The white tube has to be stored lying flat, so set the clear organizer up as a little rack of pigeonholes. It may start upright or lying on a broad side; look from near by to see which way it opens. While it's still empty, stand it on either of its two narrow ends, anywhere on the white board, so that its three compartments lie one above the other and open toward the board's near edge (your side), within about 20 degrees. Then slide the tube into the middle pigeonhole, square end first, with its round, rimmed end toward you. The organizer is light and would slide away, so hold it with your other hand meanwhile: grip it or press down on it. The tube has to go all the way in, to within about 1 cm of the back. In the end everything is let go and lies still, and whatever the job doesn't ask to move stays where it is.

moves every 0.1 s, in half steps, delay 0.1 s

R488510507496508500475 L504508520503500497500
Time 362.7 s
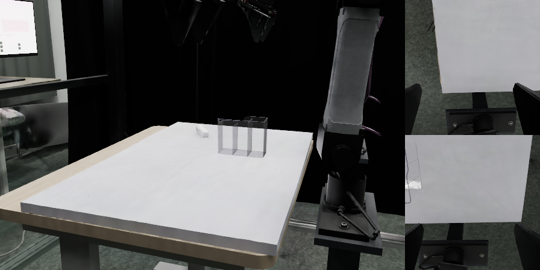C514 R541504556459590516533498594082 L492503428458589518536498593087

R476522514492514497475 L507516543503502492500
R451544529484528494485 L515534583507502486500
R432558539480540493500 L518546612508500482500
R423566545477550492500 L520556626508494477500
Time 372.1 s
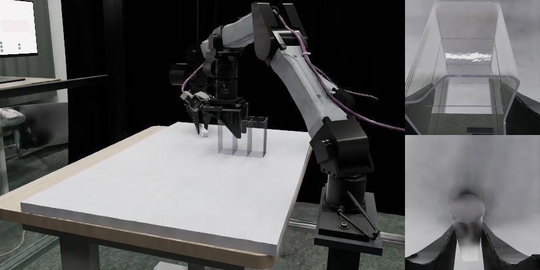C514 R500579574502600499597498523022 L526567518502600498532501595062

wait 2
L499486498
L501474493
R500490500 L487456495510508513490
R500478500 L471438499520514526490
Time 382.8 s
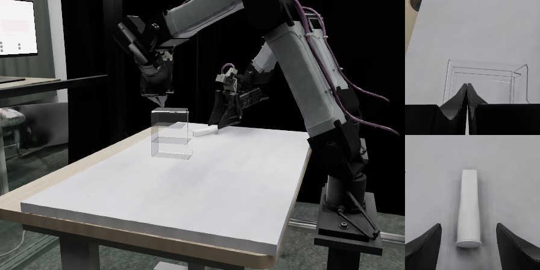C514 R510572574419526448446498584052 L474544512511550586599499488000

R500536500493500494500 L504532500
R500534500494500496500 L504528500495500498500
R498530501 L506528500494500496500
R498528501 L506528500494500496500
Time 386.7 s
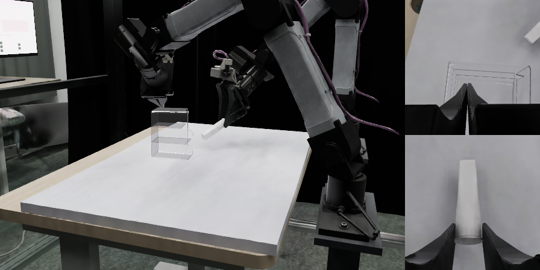C514 R515563529429563468447483583024 L474545512511549587599501487000

R535500403513592521490 L505526496491498495500
R532498415496598536490 L505526496493498494500
R528496438477600549490 L505524496494498496500
R524492458462598555490 L505526496492498497500
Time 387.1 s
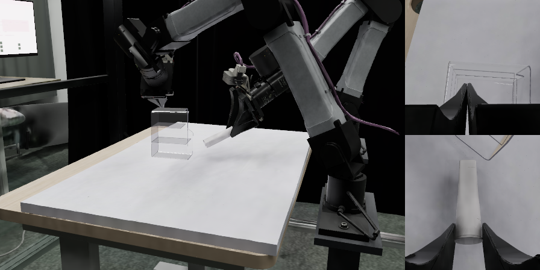C514 R518563504411545491479476595024 L474545512511549587599501487000

R513494484454588552490 L505526496491498495500
R510502498454578545490 L505526496491498495500
R491502525467558529490 L505524496494498496500
R476500540480542515490 L503524497494498496500
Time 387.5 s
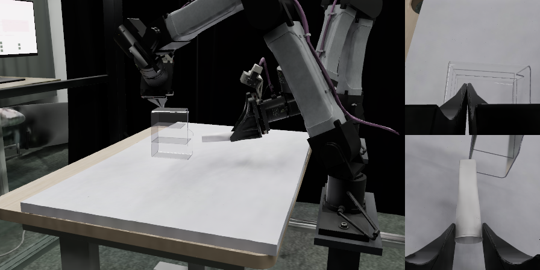C514 R518564498404526510509492599024 L474545512511549587599501487000

R469490541489526509490 L505526496491498495500
R464476524490516513490 L505526496492498497500
R472470510492510512490 L505524496494498496500
R480472504493506509490 L505526496494498496500
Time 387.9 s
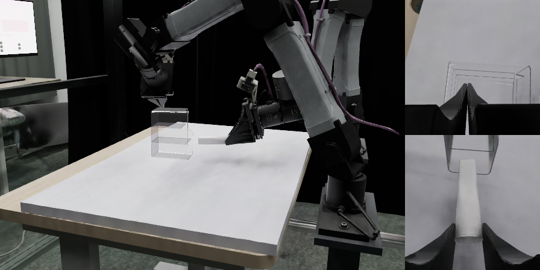C514 R515565502405526518518494598025 L474545512511549587599501487000

R484474504493506509490 L505526496491498495500
R487476505493506509490 L505526496491498495500
R487476505493506509490 L505526496492498497500
R487476505493506509490 L503524497494498496500
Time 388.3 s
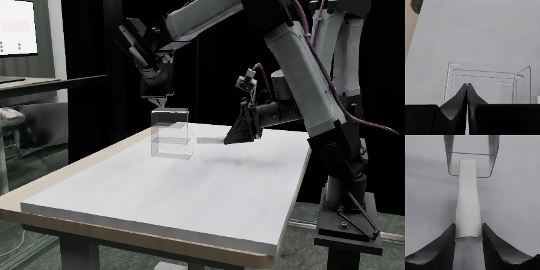C514 R514565503405526519518494598025 L474545512511549587599501487000

R489478505495504509490 L505524496491498495500
R493480503496504506490 L505526496491498495500
R496486502 L503524497492498497500
R498488501 L503524497494498496500
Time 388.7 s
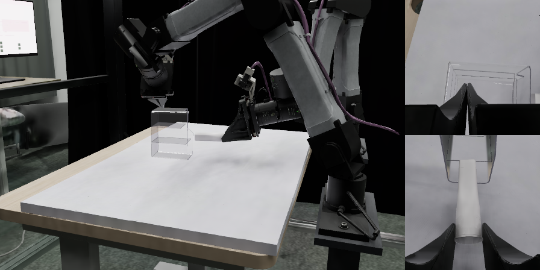C514 R513563503405524520520497598025 L474545512511549587599501487000

R500492500 L503524497494498496500
L505526496491498495500
L505526496491498495500
L505524496492498497500
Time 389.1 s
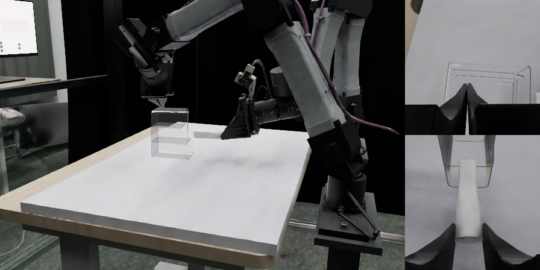C514 R513562503405523521521498598025 L474545512511549587599501487000

L503524497492498497500
R494502500 L505524496492498497500
R488502503 L505524496492498497500
R474504504501502502490 L505524496492498497500
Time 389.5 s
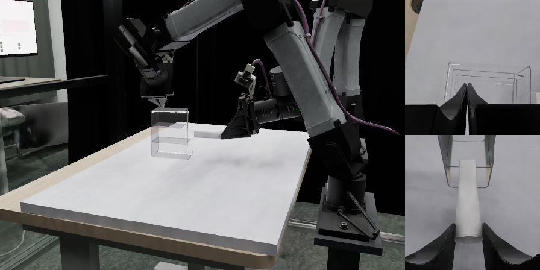C514 R512562503405522521521498598025 L474545512511549587599501487000

R465508504 L505526496491498495500
R454516504503500497490 L505526496491498495500
R448518504 L503524497492498497500
R439518504505496496490 L503524497494498496500
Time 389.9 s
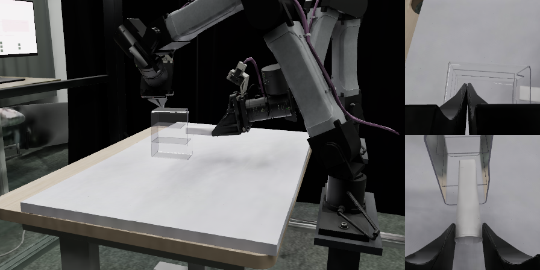C514 R503561506406520526526500596025 L474545512511549587599501487000

R436518503505492496490 L503524497492498497500
R456518499504492494490 L505526496491498495500
R462516496504490494490 L505526496492498497500
R464518496504490494490 L503524497494498496500
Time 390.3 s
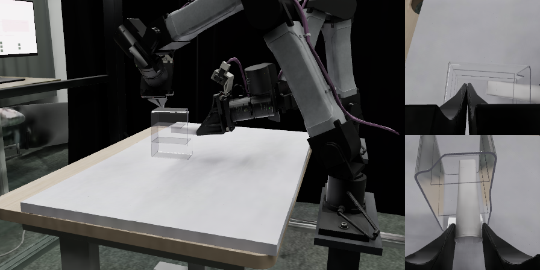C514 R495560508406520527527500596025 L474545512511549587599501487000

R462520496504492494490 L505526496491498495500
R466522497504492494490 L505526496491498495500
R472522494504492494490 L505524496492498497500
R476522495504492494490 L503524497494498496500
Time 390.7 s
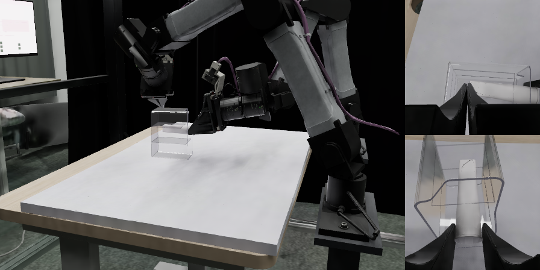C514 R490561508406520526527501596025 L474545512511549587599501487000

R482522494504492494490 L505524496492498497500
R483522496504492494490 L505526496491498495500
R483522496504492494490 L505526496491498495500
R486522493504492494490 L503524497492498497500
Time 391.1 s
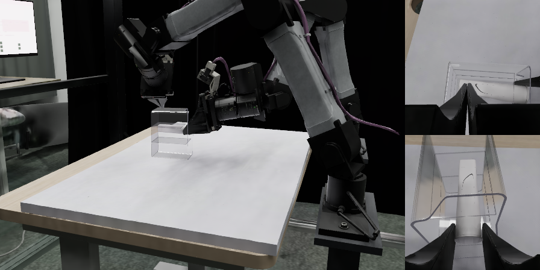C514 R488561509406520526527500596025 L474545512511549587599501487000

R488522492504492494490 L503524497494498496500
R491524493504492494490 L503524497494498496500
R493524494504492494490 L505526496491498495500
R493522494504494494490 L505526496491498495500
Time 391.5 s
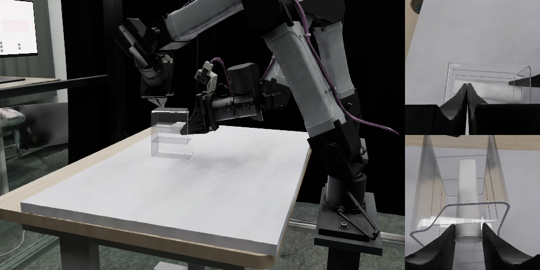C514 R487561509406520526526500596025 L474545512511549587599501487000

R495520493504494494490 L505524496492498497500
R495520493504494494490 L503524497494498496500
R494518492504494494490 L505524496492498497500
R495518493504494494490 L505526496491498495500
R497518493503494497490 L505526496491498495500
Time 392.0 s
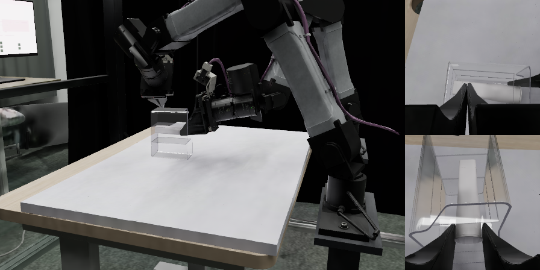C514 R486562509406521526526499597025 L474545513511549587599501487000

R498514494501494497490 L503524497494498496500
R501508497 L503524497494498496500
L505526496491498495500
L504526494491498495500
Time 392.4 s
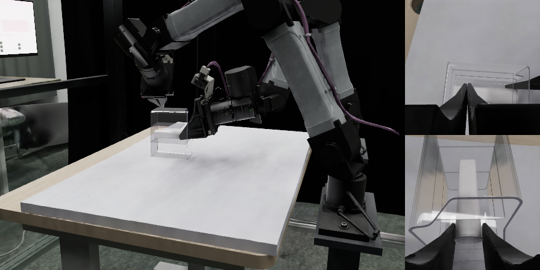C514 R486564508405523523523498597025 L474545513511549587599501487000

L505526496493498494500
L503524497494498496500
L505526496491498495500
R503500501500502500514 L504526494491498495500
R503500501500502500511 L504524494493498494500
R501500502500502500509 L503524497494498496500
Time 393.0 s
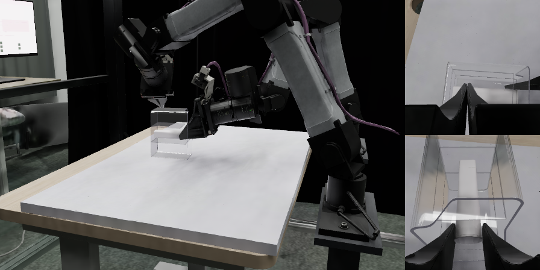C514 R486563509405522523523498597035 L474545513511549587599501487000

L505524496492498497500
L504526494491498495500
L504526494491498495500
L503524497494498496500
L503524497494498496500
R508502499 L504526494491498495500
R514502498 L504526494491498495500
R526504496 L504524494494498496500
R540506492 L503524497494498496500
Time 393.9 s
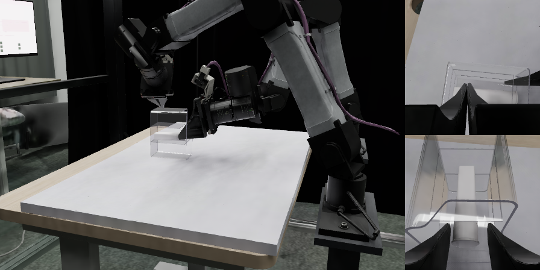C514 R487564508405523523523498597035 L474545513511549587599501487000

R550500490 L504526494491498495500
R553492493 L504526494491498495500
R558486493 L505504496494498496500
R562480494 L503480497494498496500
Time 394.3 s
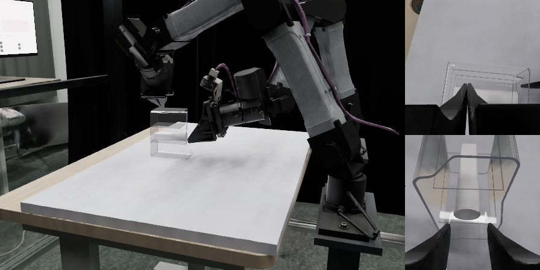C514 R495565506405524522522496597035 L475545512511549586599500487000

R562472492498504505500 L502462484494498496500
R560474494497504503500 L492442475
R549480499 L480434452500498506500
R540486503 L472426434507500512500
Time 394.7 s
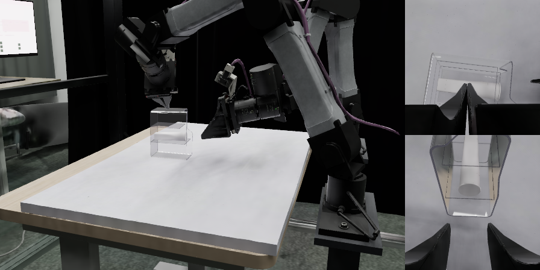C514 R503561504405522522522497598035 L479545508516555582599489488000

R526492504 L463422431511500517500
R519500505 L466418438513500521500
R515502505 L476416469516502522500
R515502505 L485412491518504523500
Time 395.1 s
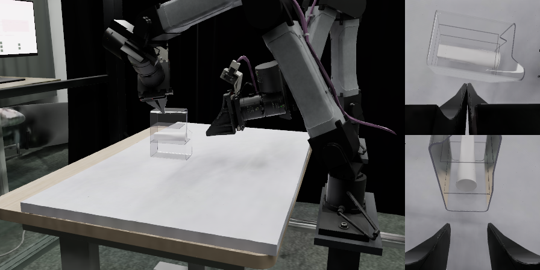C514 R504560504405522523523497597035 L475545499515557581599488490000

R512502504 L491412499517504521500
R512502504 L491414499518504518500
R510500502 L491416499518504518500
R507498501 L491416499518504518500
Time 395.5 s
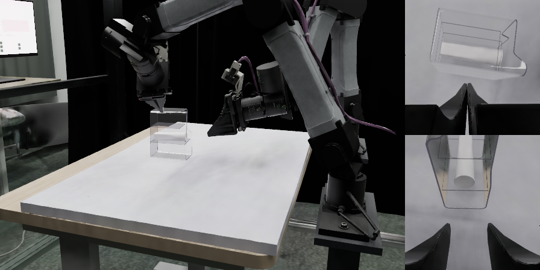C514 R505560505405522523523497597035 L475543499514556582599491489000

L491422499515502515500
L491442499512502512500
L496470500507502506500
hold
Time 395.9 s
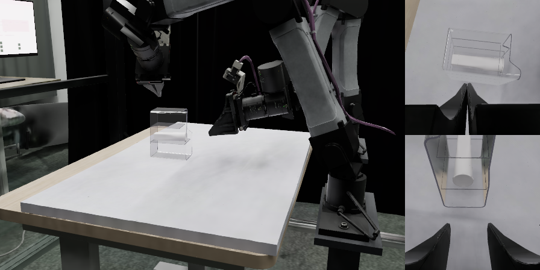C514 R505560505405522524524498597035 L474533499512551585599499487000

L500508500
L498508501
L498508501
L498508501
L498508501
L498508501
L498508501
L498510501
L500510500
L500510500
L500510500
L500508500
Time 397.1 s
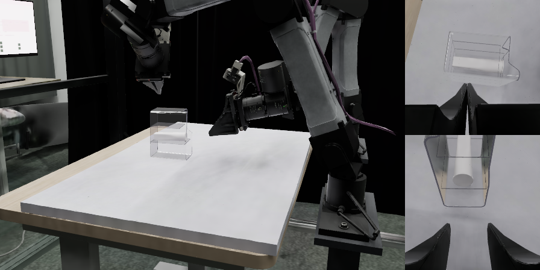C514 R505560505405522524524498597035 L474533499512551585599498487000

L500508500
L500504500
hold
hold
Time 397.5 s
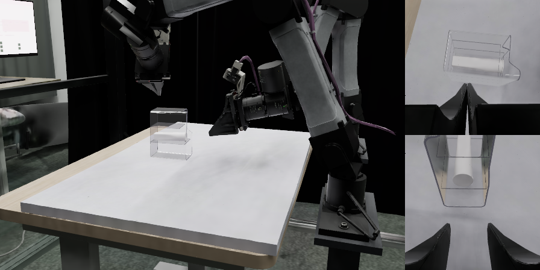C514 R505560505405522524524498597035 L474534499512551585599498487006

L500502500498498501540
L499502498498498501540
L500502500498498501532
L500502500500500500506
hold
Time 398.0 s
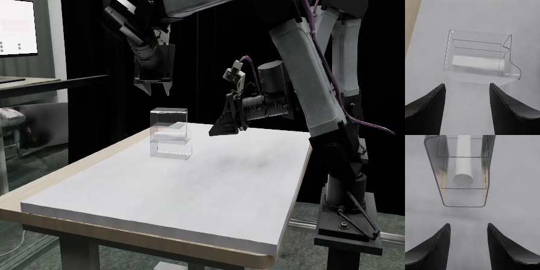C514 R505560505405522524524498597035 L474534499512551585599498487044

hold
hold
hold
hold
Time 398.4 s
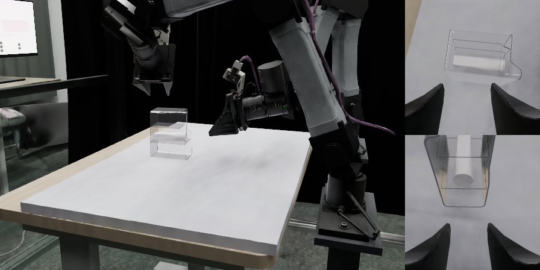C514 R505560505405522524524498597035 L473534499512551585599499487044

hold
hold
hold
hold
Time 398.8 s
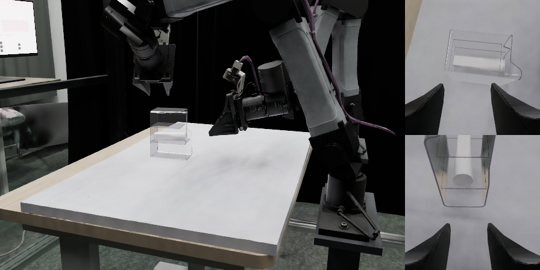C514 R505560505405522524524498597035 L473534499512551585599499487044

hold
hold
hold
hold
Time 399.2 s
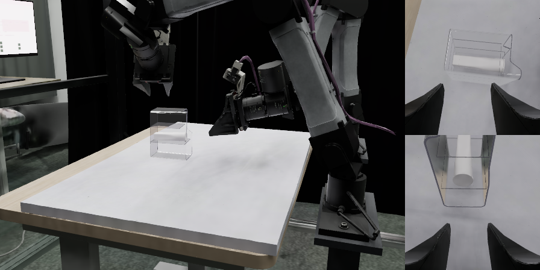C514 R505560505405522524524498597035 L474534499512551585599498487044

done
